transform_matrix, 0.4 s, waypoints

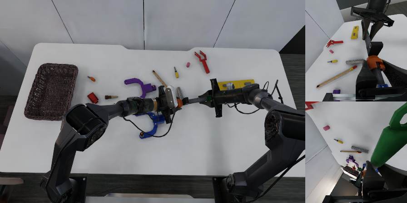R 364 -237 99, 26 60 -76, -89 -16 -43, 22. L 341 -119 102, 27 -81 -52, -96 -20 -19, 42. Camera -9 15 903, 41 -3 -91, -1 -100 3
right matrix: 0.384 -0.887 0.257 0.364 -0.782 -0.164 0.602 -0.237 -0.492 -0.432 -0.756 0.099; gripper: 0.022
left matrix: -0.050 -0.960 0.275 0.341 -0.555 -0.202 -0.807 -0.119 0.831 -0.193 -0.522 0.102; gripper: 0.042

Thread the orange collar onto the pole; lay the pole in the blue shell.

right matrix: 0.383 -0.887 0.256 0.364 -0.782 -0.164 0.601 -0.237 -0.491 -0.431 -0.757 0.099; gripper: 0.000
left matrix: -0.059 -0.959 0.279 0.341 -0.553 -0.201 -0.809 -0.119 0.831 -0.202 -0.518 0.102; gripper: 0.063
